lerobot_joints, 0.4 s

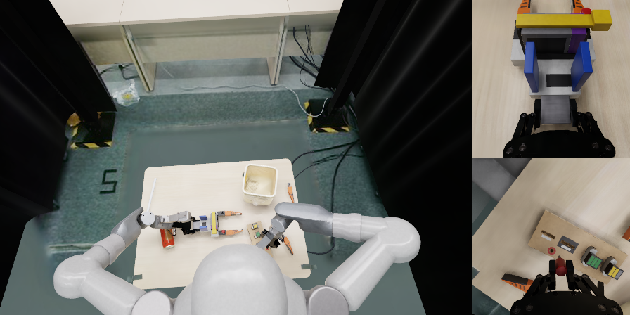R joints 95 53 -120 -124 14 20 58, 239 -133 110, -17 19 -97, 74 67 0, 13. L joints -72 59 120 -81 -49 -20 -43, 355 188 27, 1 -77 -64, -100 -2 0, 36. Camera 48 -8 1299, 46 -1 -89, -6 -100 -2
{"right_j1.pos": 94.8, "right_j2.pos": 52.8, "right_j3.pos": -119.8, "right_j4.pos": -123.6, "right_j5.pos": 14.5, "right_j6.pos": 20.0, "right_j7.pos": 58.3, "right_grip.pos": 19, "left_j1.pos": -72.0, "left_j2.pos": 59.2, "left_j3.pos": 119.7, "left_j4.pos": -80.6, "left_j5.pos": -48.8, "left_j6.pos": -20.2, "left_j7.pos": -43.4, "left_grip.pos": 52}

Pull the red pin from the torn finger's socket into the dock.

{"right_j1.pos": 94.0, "right_j2.pos": 53.5, "right_j3.pos": -122.6, "right_j4.pos": -123.6, "right_j5.pos": 12.8, "right_j6.pos": 18.4, "right_j7.pos": 55.6, "right_grip.pos": 0, "left_j1.pos": -72.0, "left_j2.pos": 59.2, "left_j3.pos": 119.7, "left_j4.pos": -80.6, "left_j5.pos": -48.8, "left_j6.pos": -20.2, "left_j7.pos": -43.4, "left_grip.pos": 0}
